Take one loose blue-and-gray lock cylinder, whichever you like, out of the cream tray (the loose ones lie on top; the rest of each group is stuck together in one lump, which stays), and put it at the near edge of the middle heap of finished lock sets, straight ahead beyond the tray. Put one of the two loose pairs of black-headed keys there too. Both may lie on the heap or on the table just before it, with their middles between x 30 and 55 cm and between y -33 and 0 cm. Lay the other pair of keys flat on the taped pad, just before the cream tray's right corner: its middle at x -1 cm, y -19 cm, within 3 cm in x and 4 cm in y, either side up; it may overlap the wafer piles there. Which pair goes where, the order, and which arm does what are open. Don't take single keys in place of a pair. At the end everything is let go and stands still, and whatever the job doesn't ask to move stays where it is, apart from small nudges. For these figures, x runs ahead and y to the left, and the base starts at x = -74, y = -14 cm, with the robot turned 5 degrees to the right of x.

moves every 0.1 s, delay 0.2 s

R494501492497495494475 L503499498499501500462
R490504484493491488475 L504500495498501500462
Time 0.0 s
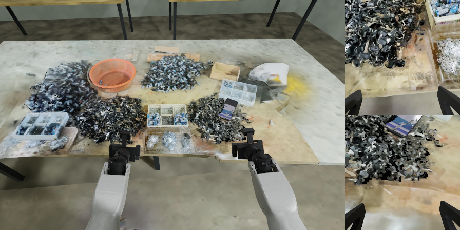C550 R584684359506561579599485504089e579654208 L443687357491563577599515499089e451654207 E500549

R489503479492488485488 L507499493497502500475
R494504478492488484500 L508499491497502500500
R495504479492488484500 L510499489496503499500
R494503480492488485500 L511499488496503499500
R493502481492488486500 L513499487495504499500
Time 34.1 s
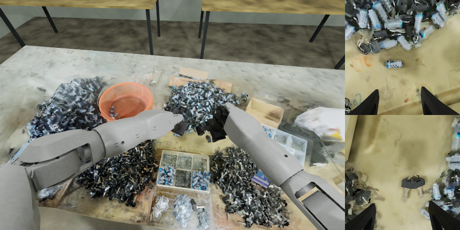C550 R552692376491599511475487596063e599633271 L508690385514593533589503455050e426606295 E500549

hold
hold
hold
hold
hold
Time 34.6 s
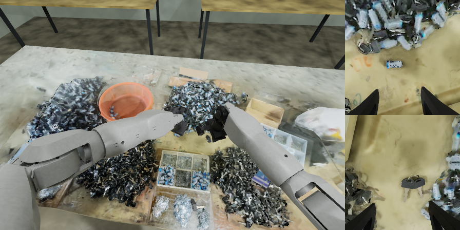C550 R552692376491599511475487596063e599633271 L508690385514593533589503455050e426606295 E500549

hold
hold
hold
hold
hold
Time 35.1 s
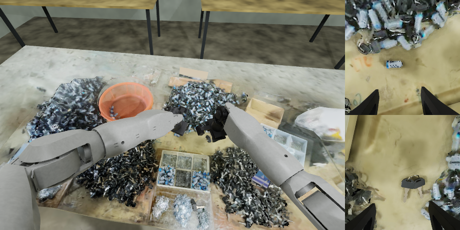C550 R552692376491599511475487596063e599633271 L508690385514593533589503455050e426606295 E500549

done
